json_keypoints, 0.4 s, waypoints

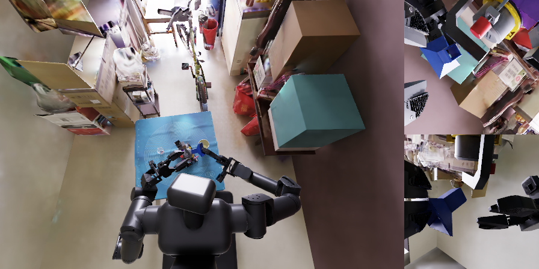R 355 -42 316, 44 84 32, -29 -21 93, 4. L 305 73 361, 55 -83 -9, 57 30 77, 50. Camera 74 -34 1341, 35 0 -94, -2 -100 -1
{"right": {"points": [302.3, -142.5, 277.5, 358.9, -39.7, 305.4, 351.9, -44.7, 327.5]}, "left": {"points": [238.8, 172.2, 371.2, 324.9, 83.1, 387.5, 285.1, 62.3, 334.1]}}

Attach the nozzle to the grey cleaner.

{"right": {"points": [306.8, -137.1, 290.2, 362.6, -32.9, 313.1, 356.5, -35.7, 331.9]}, "left": {"points": [221.9, 183.3, 353.4, 306.7, 98.0, 387.8, 279.8, 75.9, 325.8]}}
